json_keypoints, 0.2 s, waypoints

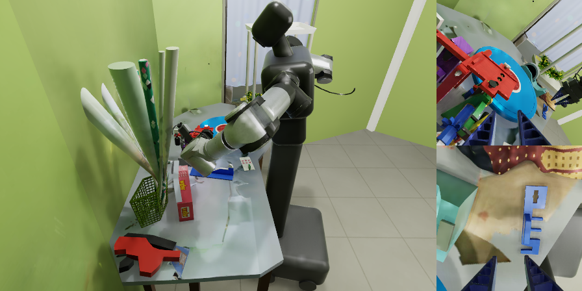R 33 -380 85, 7 1 -100, -99 -9 -7, 29. L 328 155 254, 21 -95 -21, -64 -30 70, 23. Camera 58 1124 886, 17 -81 -57, -98 -20 0
{"right": {"points": [24.6, -380.4, 205.1, 57.2, -377.5, 87.0, 8.2, -381.7, 83.7]}, "left": {"points": [301.8, 269.5, 279.3, 313.5, 148.5, 269.2, 341.5, 161.6, 238.7]}}

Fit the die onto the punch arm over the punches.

{"right": {"points": [6.8, -387.5, 191.2, 33.0, -395.6, 71.8, -16.4, -397.9, 71.4]}, "left": {"points": [301.7, 269.5, 279.4, 313.0, 148.4, 269.4, 341.7, 161.8, 238.2]}}
